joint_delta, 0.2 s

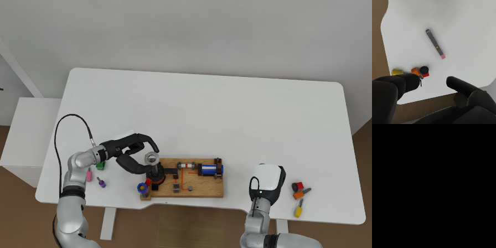R joints -40 -80 89 -51 -26 90 1, 311 -292 171, 31 -40 -87, 95 8 30, 36, tips -10 85 193, -12 139 196, -17 98 120, -37 101 116, -58 103 121. L joints -65 57 -77 51 -55 -21 -53, 375 77 212, -26 -83 -48, 96 -29 -3, 47, tips -6 72 201, -4 135 206, 5 92 124, 26 97 121, 46 101 126. Camera -3 -30 1193, 45 0 -89, 0 -100 0

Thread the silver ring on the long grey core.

R500500500500500500500504t500501500i500499500 L513489499519503483501453t500500500i500500500
